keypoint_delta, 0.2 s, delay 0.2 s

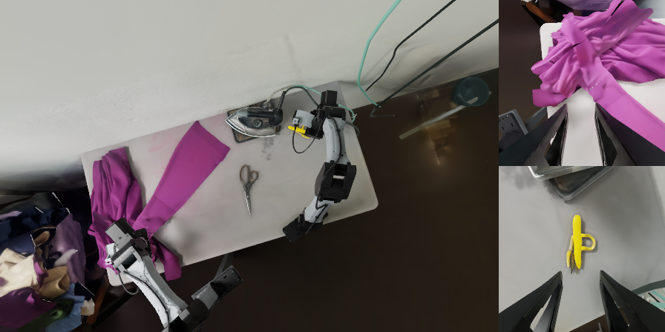R 258 1160 289, -13 99 7, 28 -3 96, 54. L -395 1041 -171, -31 95 -10, -28 1 96, 40. Camera 1236, 0 99 11, 100 0 0

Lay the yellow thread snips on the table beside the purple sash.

R501507499493496486495502495 L500500500499500504501500496
